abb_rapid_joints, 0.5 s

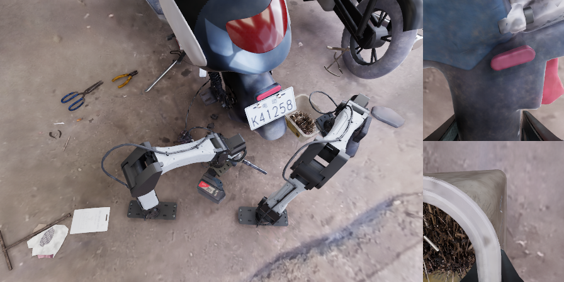R joints -40 108 96 -64 -13 20, 342 -459 153, 32 3 -95, -80 -52 -29, 8. L joints -59 98 71 -59 -6 -12, 181 -33 92, 12 -1 -99, -72 -69 -8, 47. Camera -138 -30 951, 45 3 -89, 5 -100 -1
T_ROB_R: MoveAbsJ [-39.5,107.7,95.7,-64.2,-13.1,20.5], vmax, fine, tool0;
T_ROB_R: g_MoveTo 7.8;
T_ROB_L: MoveAbsJ [-58.6,98.1,70.6,-58.7,-5.6,-12.0], vmax, fine, tool0;
T_ROB_L: g_MoveTo 46.7;

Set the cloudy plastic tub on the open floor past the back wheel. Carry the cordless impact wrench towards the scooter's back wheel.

T_ROB_R: MoveAbsJ [-30.9,123.3,120.5,-69.5,-5.8,43.6], vmax, fine, tool0;
T_ROB_R: g_MoveTo 0.0;
T_ROB_L: MoveAbsJ [-58.4,102.6,67.7,-54.5,-8.4,-12.6], vmax, fine, tool0;
T_ROB_L: g_MoveTo 1.6;
